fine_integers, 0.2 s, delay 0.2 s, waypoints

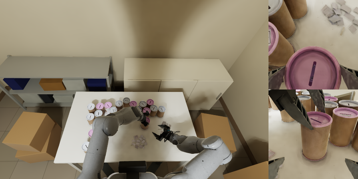R 437 -216 106, 63 66 -41, 72 -69 0, 81. L 515 -133 112, 23 -45 -86, -93 -38 -5, 71. Camera -50 16 1208, 64 -4 -77, -2 -100 3
43683,-21557,10647,-21456,-9142,-13896,8134,51482,-13290,11241,23207,-15877,6769,7075

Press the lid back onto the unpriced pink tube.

43758,-21521,10563,-21473,-9131,-13888,8253,51482,-13290,10641,23166,-15861,6773,8260
